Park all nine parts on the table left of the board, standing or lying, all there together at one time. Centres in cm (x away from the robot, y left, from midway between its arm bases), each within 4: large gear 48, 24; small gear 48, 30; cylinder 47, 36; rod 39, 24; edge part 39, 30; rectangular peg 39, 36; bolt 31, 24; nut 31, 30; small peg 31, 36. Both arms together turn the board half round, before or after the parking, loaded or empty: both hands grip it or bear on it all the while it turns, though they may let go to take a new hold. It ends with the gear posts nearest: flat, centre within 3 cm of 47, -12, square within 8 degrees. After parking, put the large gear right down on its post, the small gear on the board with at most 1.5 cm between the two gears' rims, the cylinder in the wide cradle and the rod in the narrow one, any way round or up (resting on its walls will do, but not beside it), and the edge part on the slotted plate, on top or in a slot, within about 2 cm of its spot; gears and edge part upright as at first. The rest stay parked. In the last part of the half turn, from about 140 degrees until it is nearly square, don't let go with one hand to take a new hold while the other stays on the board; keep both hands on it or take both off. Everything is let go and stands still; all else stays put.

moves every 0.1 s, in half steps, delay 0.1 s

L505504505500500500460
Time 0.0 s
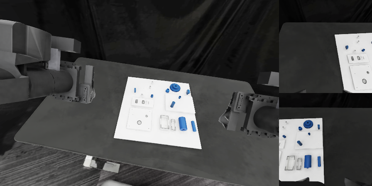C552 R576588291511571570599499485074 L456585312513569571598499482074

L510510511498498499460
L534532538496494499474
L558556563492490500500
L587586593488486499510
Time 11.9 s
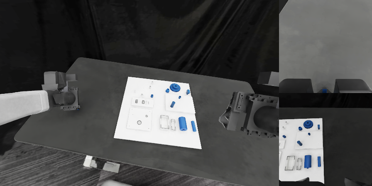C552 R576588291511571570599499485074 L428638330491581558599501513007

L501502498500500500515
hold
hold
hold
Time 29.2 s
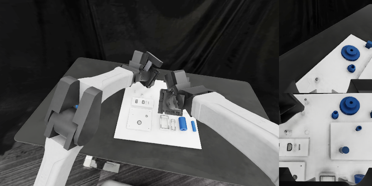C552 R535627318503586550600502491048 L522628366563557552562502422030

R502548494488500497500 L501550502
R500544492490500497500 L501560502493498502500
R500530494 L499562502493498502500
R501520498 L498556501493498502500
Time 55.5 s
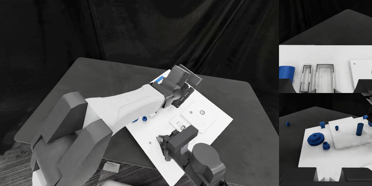C552 R527626291446534577582501557008 L549618336558557558569502428035

R569538472491442485493 L474590520473438516490
R563536479490440489493 L471582515477442519490
R557536486488438491493 L474574512481446524490
R552538489489438495493 L476572506483450525490
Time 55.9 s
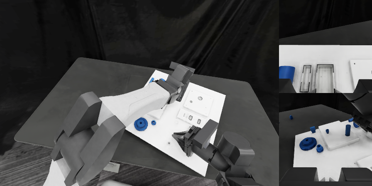C552 R543626295436536568571496570007 L548620345539559571590493456035

R549540486486440496493 L476572498481452526490
R532542473485444502493 L477574484480464528490
R514542462482450506493 L480576472480472530490
R487540447480460511493 L481576460479488532490
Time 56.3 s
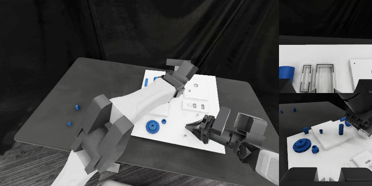C552 R557626303427539557557489581007 L546620352520559578598489483035

R472540439478468515494 L487574455481498532490
R463536437477476517494 L489568454482506530490
R460534440477480519494 L494562459486510529490
R460528446480484520494 L495552464489510528490
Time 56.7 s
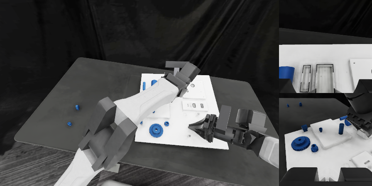C552 R559627302425542551551489585007 L545624350514563576599491489035

R461524451480486520494 L498546468491512527490
R461522453482486520494 L497542472492512525490
R460520455484486523494 L494538474492512523490
R459514458486486521494 L491534477493510519490
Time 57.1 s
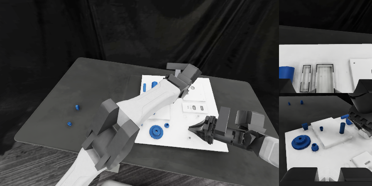C552 R559631299424544548550492586006 L546627348512565575599495488035

R462504465489488520494 L490524483494508515490
R466494473493490519494 L490514489497506512490
R469492477495492517494 L489510493497504510490
R472490482498492516494 L490508497498504508490
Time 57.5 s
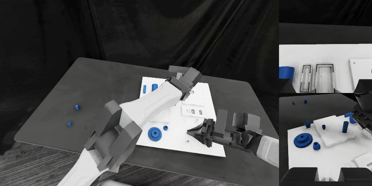C552 R557632297422544545549497587006 L546628346512567573599499485035

R474488487498492514494 L490508499498502506490
R478488490498494514494 L492506500
R483490494501496511494 L493504502
R488490497502498509494 L495502505
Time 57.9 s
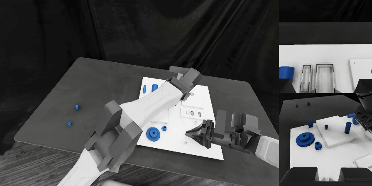C552 R555631296420542543547499588006 L545629345512568572598502482035

R492492498500498506494 L497502505
R496492501 L497500505
R498492501 L498500508503496497490
R498494501 L498500508503496497490
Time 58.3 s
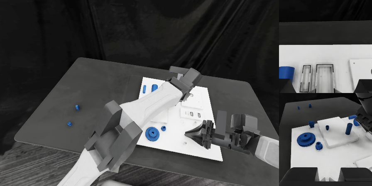C552 R554631295419540543547500588006 L545630345512569572598502482035

R499494502 L498498508503496497490
R501496502 L500494508503496497490
R501496504 L500492508503496497490
R501496504 L500492508503496497490
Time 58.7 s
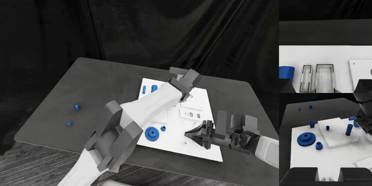C552 R554631295419540543547501588006 L545630345511569572598503482035

R501496504 L500492508503496497490
R501496504 L500492508503496497490
R501496504 L500492508503496497490
R501496504 L500492506503496497490
R501496504 L500492506503496497490
R501504502 L500498506
R500510500498500501494 L498506506501496498490
R499522496493500502494 L499518504500496500490
R498534493489500503494 L497530503498496501490
R497546489484500504494 L496542501497496503490
R496556483480500505494 L499554498493498502490
R497554479479502503494 L501554496493498502490
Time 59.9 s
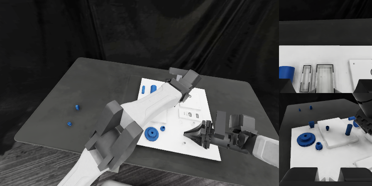C552 R554634295417538542546503589006 L544632345509569572598505483035

R497548479479502503494 L501550496493498502490
R500544477479502501494 L503542497
R500542477480502499494 L501538496
R500538477480502499524 L503534497497500503514
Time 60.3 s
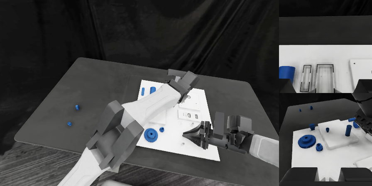C552 R553635296416536541546505589006 L544634345509570571599503484035

R500536477480502497524 L503532497499500504513
R501516482485502496521 L503510497499500502513
R503510472482504491500 L502494494498502501500
R504484470486506490500 L495476486493502502500
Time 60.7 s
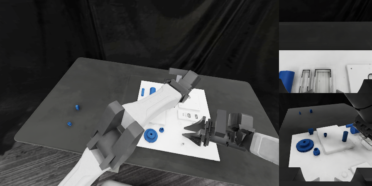C552 R554632298416533542545501589030 L546631348510566575599502485047

R507454475491506487500 L494456484494502500500
R519452468489510487500 L482462481489502503500
R532470457481514487500 L469480475484502506500
R572496424464524487500 L429502479475502510500
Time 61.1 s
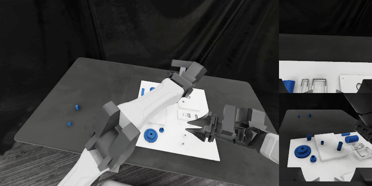C552 R557618301418531548546487588030 L548614350515558580599495485047

R607512398452534486500 L389524483467500514500
R635510378447540480500 L360538490459500514500
R643506364444542477500 L343544501458498512500
R627508361443536479500 L382580502458500512500
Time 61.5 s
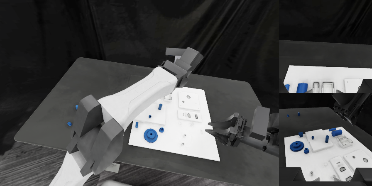C552 R582611293433539564565488575030 L531605355512560579599494489047

R607512360440532482500 L428618490460504512500
R561526377445520490500 L474638473460510512500
R523534394447512497500 L500646459462514513500
R492540413452504502500 L503646457462512513500
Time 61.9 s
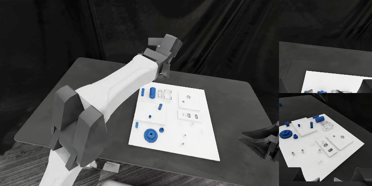C552 R597608285445548569574489566030 L525604359511561579599493491047

R477540428458500504500 L498644458463510513500
R477538436462498503500 L498642458463510513500
R478536441462500503500 L498642458463508513500
R480536441465500501500 L496638460463508513500
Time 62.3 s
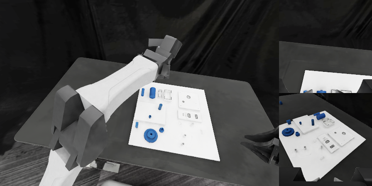C552 R596608283445550567574491567030 L525605359512561578599493490047

R482536444465500501500 L496636460463508513500
R483534446467500502500 L495628462466508512500
R483530452470500503500 L494600467472504511500
R485524461477500502500 L492558475481502508500
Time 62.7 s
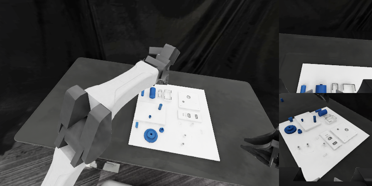C552 R595610280445555563573496568030 L525620355511571570599497487047

R487518470483500502500 L495514488493500502500
R491514479489500503500 L501486498
R493510488493500502500 L501480504
R497506497 L501480504
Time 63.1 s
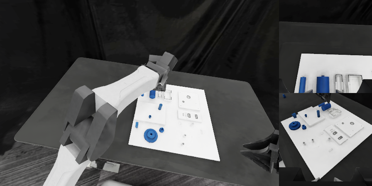C552 R594612276444559559573501568030 L525624353510574566599498487047

L501480504
R501500504 L501480504
R501500504 L501480504
L501482504
L501482502
L501482502
L501482502
L501484502
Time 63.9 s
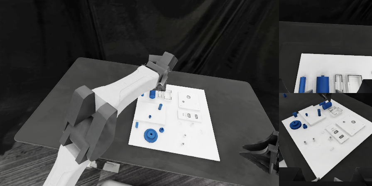C552 R594612275444559558573502568030 L525624353510574566599498487047

L501488502
L501494502
hold
hold
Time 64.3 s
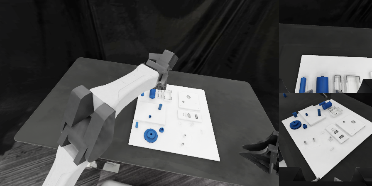C552 R594612275444559558573502568030 L525622353511573567599497487047

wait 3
L494502498
L488502497500498500500
L490502497
L494498500
L497494505
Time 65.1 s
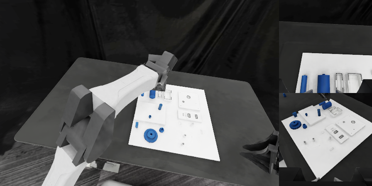C552 R594612275445559558573501568030 L524623352510574566599498487047

L497494505
L497492505
L497492505
L497494505
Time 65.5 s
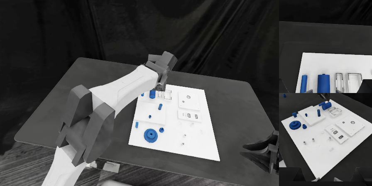C552 R594612276444559559573501568030 L524623352510574566599498487047

L498494506
L498498506
L497500503
hold
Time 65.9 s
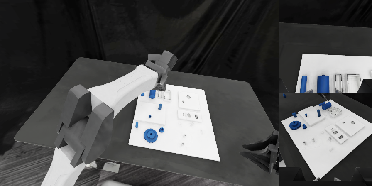C552 R594612276444559559573501568030 L524622352511573567599497487047

hold
L503508505
L506514510502500499500
L505534514501500502500
L504556517500500506500
L500574515497500510500
L497588512495500511500
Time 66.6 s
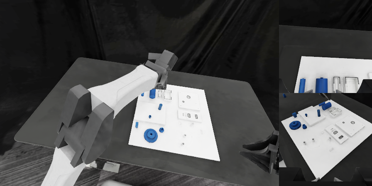C552 R594612276444559559573501568030 L525621354512571570599495487047

L492596506491500512500
L488592499488500513500
L486580496490500514500
L488570497491500512500
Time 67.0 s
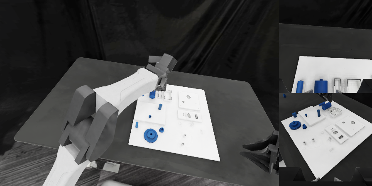C552 R594612276444559559573501568030 L526626355512572569599496488047

L488566497491500512500
L488568497491500512500
L488568497491500512500
L488568497491500512500
L489560495491500512500
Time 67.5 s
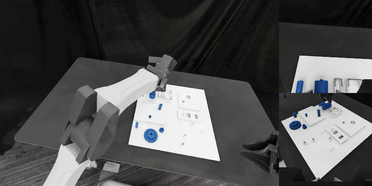C552 R594612276444559559573501568030 L525631355509573567599498488047

L490538497494500509500
L494508500
L498488501
L499484502
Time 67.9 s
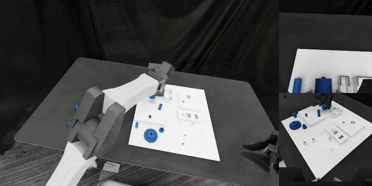C552 R594612276444559559573501568030 L524636354507575566599501488047

L498486501
L498492499
L497494497
L499496498
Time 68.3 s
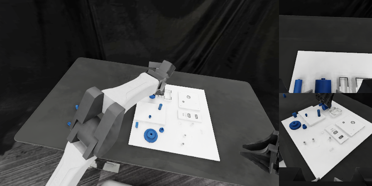C552 R594612276444559559573501568030 L524635355507575566599501488047

L498496499
L500496500
L499494502
L501494502
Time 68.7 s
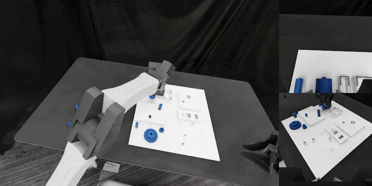C552 R594612276444559559573501568030 L524635354507575566599501488047

L501494502
L501494502
L501496502
L500496500
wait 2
L500498500502500499460
L500498500502500499460
L500498500501500498467
L500498500501500498471
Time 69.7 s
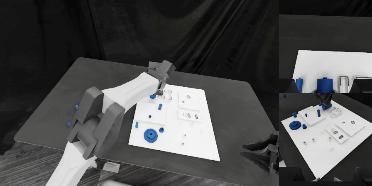C552 R594612276444559559573501568030 L524635354507575566599501488029

L500498500501500498471
L500498500501500498471
L499484498
L497472495
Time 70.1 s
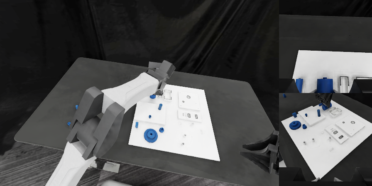C552 R594612276444559559573501568030 L524635354507575566599501488029

L490430489
L486392482
L461386482
L441394487502498499490
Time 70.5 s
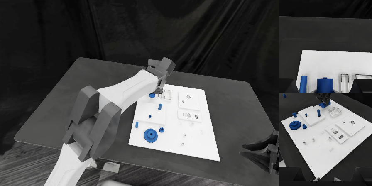C552 R594612276444559559573501568030 L521623353507574566599501489029

L393430489501496498490
L355476487495494503490
L331506491495494503490
L332510504498494499490
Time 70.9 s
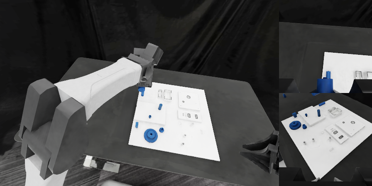C552 R594612276444559559573501568030 L498617350500576565600503496029

L343498509503498497490
L353480516510500494490
L357472517512502493490
L355474516512502495490
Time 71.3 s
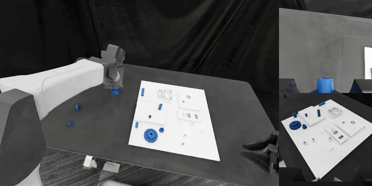C552 R594612276444559559573501568030 L464619348494577563600504505029

L353480516509502496490
L354488514507504498490
L380508510505506497490
L405522508505508497490
